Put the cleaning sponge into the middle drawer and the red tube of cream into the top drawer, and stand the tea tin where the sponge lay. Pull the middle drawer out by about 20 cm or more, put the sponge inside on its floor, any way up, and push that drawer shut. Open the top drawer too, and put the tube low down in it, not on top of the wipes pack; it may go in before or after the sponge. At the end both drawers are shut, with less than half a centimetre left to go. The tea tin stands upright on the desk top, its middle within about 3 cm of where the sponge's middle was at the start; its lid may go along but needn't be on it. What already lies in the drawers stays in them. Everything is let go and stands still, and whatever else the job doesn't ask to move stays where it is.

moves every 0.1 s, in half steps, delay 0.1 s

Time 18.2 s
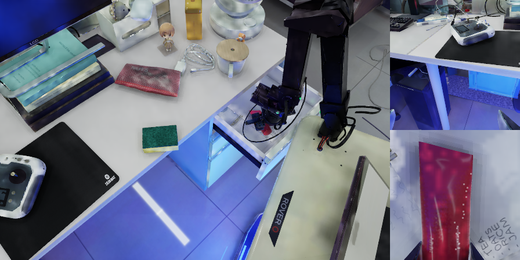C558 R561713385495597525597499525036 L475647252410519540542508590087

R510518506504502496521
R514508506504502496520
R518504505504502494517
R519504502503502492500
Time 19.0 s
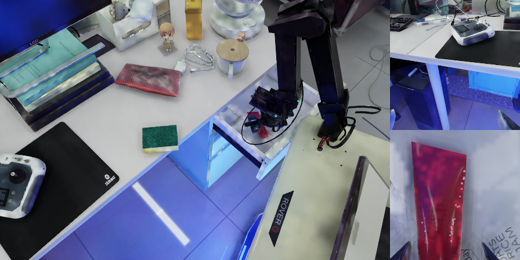C558 R562716386496596527597497524055 L475647252410519540542508590087

R504502500
hold
hold
hold
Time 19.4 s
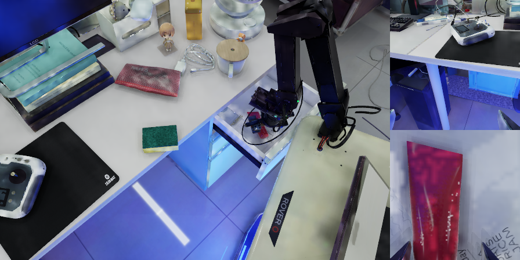C558 R562716386497596527597496524055 L475647252410519540542508590087

hold
R500486500
R500472500
R505448502498504501500
R514434502495508498500
R535424507486514494516
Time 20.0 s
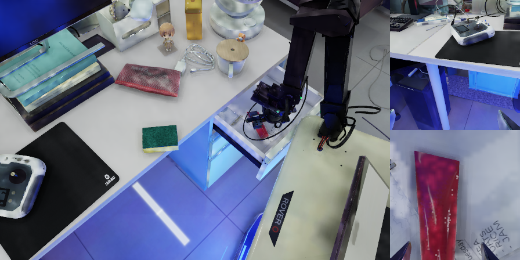C558 R563706388496596528598498521055 L475647252410519540542508590087

R552422510476518492516
R573416508469520491508
R585410500462518492500
R596412491459520498500
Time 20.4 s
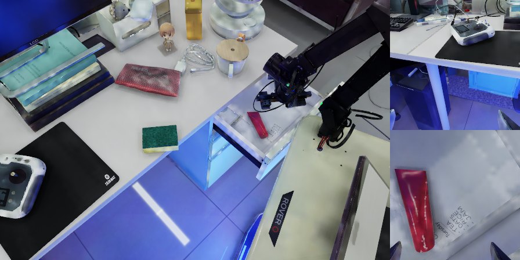C558 R575690393503599514600496504070 L475647252410519540542508590087

R601414484458522505500
R598438472462526514500
R591458467468530520500
R580480463477534527500
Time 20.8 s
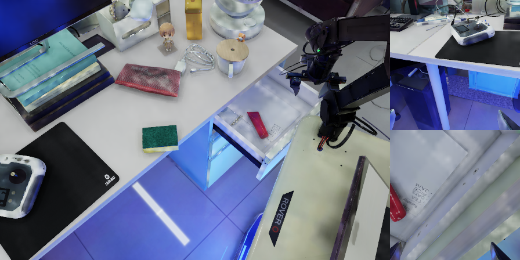C558 R596678390499600491598499480070 L475647252410519540542508590087

R574490466487538529500
R573504466497540530500
R573514471506542530500
R570544479519546529500
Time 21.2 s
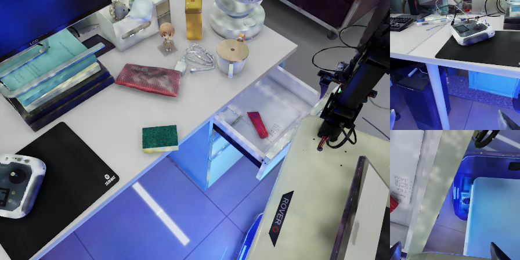C558 R612679382478597487585513449070 L475647252410519540542508590087

R572568487530552525500
R538588510530538516500
R511594532526520507500
R485562550522510505500
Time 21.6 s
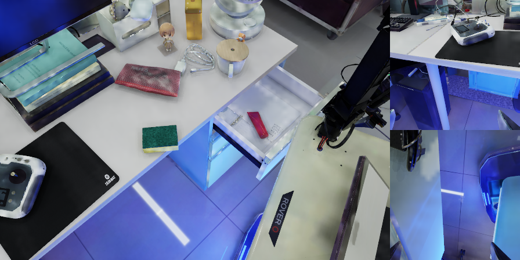C558 R619694380464593506567531432070 L475647252410519540542508590087

R475528557519506502500
R457508566518504509500
R446504571519504515500
R427500587528506524500
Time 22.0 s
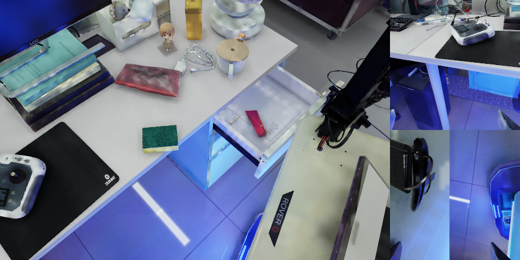C558 R612699389462592513566536434069 L475647252410519540542508590087

R423500592529506528500
R420500595530506530500
R421498597532506529500
R421496597532506529500
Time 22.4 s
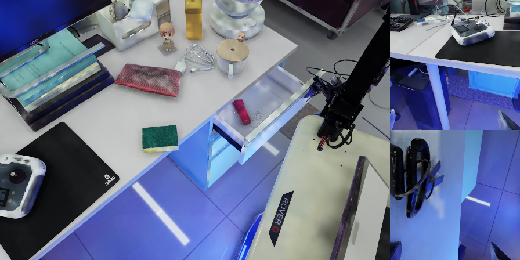C558 R598702403450583525559554440070 L475647252410519540542508590087

R421494597532504529500
R426492594528504524500
R429488591524504522500
R443488575518504518500
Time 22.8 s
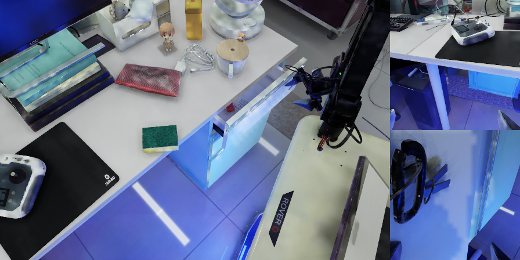C558 R584703418442573536551568447070 L475647252410519540542508590087

R454486561514502515500
R465488542510500511500
R470490530507500510500
R474492528506500508500
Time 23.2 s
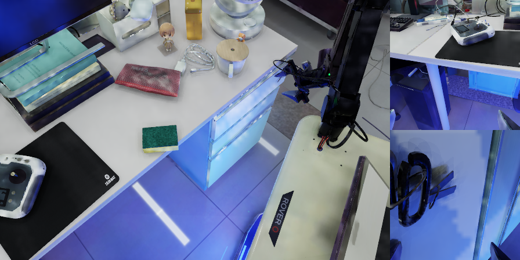C558 R578703426438567541547573450070 L475647252410519540542508590087

R476492528505500506500
R482492522506498504500
R484486521511496504500
R486482522513494505500
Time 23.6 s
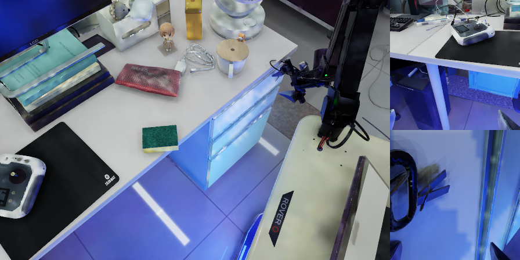C558 R577704426439568540545571446069 L475647252410519540542508590087

R486482522513492505500
R485482523513492505500
R486482522513492505500
R486482522513492505500
R486482522513492505500
R492480515516492505500
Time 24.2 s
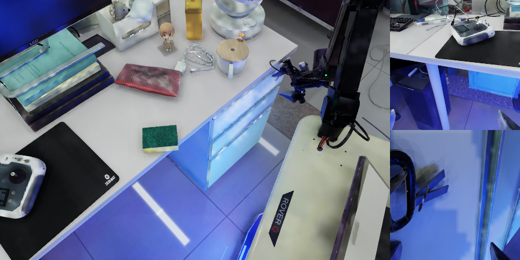C558 R577704426439569540545571446069 L475647252410519540542508590087

R499480507517492507500
R515486490518492509500
R528496471514494511500
R532528457508494507500
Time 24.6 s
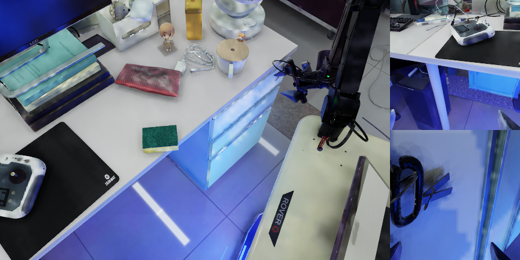C558 R581704424437565544543575450070 L475647252410519540542508590087

R529552459507492505500
R519572475510492502500
R508578489513494503500
R501568502513494503500
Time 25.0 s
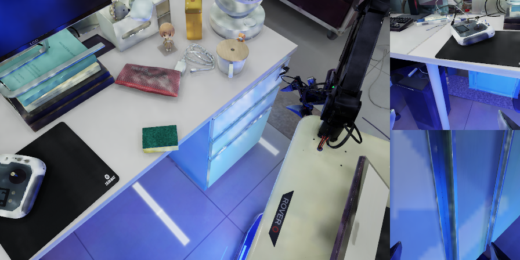C558 R586719417436565542543575450070 L475647252410519540542508590087

R497558508511496504500
R495538509509496505500
R494522505507496505500
R494504505506496504500
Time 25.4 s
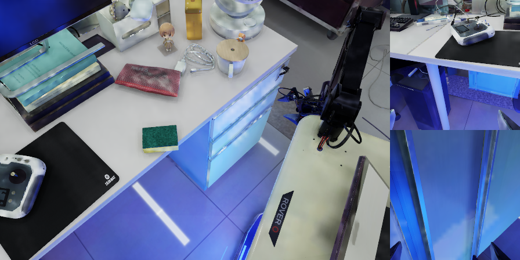C558 R587730418437564543544576452070 L475647252410519540542508590087

R492494502506496504500
R492492502506496504500
R492492502504498504500
R492492502504498504500
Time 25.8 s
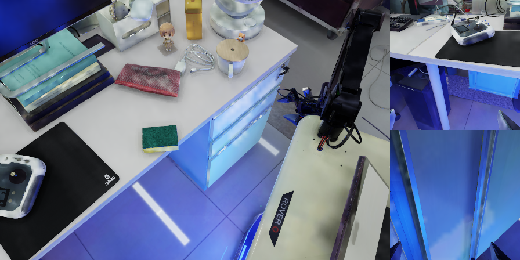C558 R587730418437564544544576453070 L475647252410519540542508590087

R494492501504498504500
R494492501503498505500
R496496500
hold
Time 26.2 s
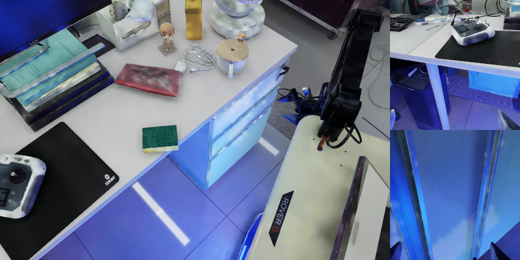C558 R586729418435562544543578454070 L475647252410519540542508590087

hold
hold
R496504504
R493508508
R486514518
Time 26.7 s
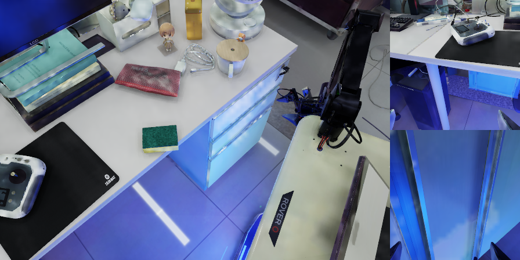C558 R585730419434561544543578455070 L475647252410519540542508590087

R482520527
R476526532
R476530537
R479524535
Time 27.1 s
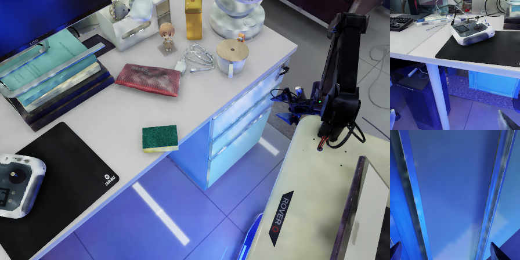C558 R579734423433561543543579456070 L475647252410519540542508590087

R485518532
R490512525
R493512521
R495510518
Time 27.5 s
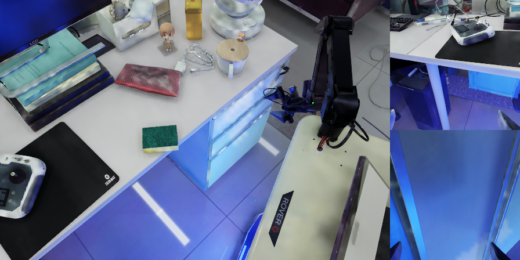C558 R576737427433561543543579455070 L475647252410519540542508590087

R495510518
R500512513500502496500
R504514509
R510526502496502491500
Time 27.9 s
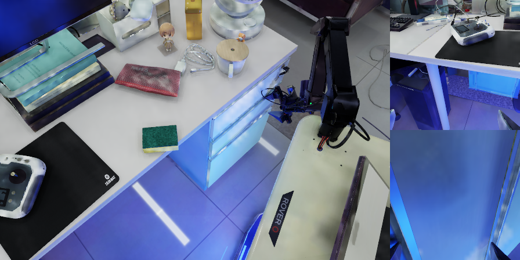C558 R575738428433561543542578454070 L475647252410519540542508590087

R516538497489502483500
R523546489484504477500
R529556481480506472500
R535554476480508472500
